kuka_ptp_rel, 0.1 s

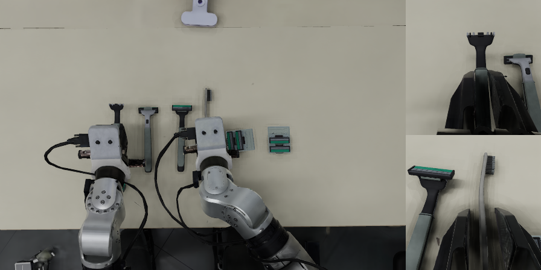R joints -26 -11 32 -10 44 44 -49, 336 -40 10, 80 8 -60, 11 -99 2, 24. L joints -13 -6 -3 -34 6 67 5, 327 131 47, 86 0 -52, -1 -100 -1, 12. Camera 159 -31 852, 19 0 -98, -2 -100 0

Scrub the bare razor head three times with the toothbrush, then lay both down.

R: PTP_REL {A1 0.49, A2 -1.30, A3 -0.28, A4 -3.82, A5 0.43, A6 0.99, A7 -0.40}
L: PTP_REL {A1 -0.08, A2 0.03, A3 0.36, A4 2.10, A5 -0.06, A6 -0.58, A7 -0.02}
L: GRIP(0.0)
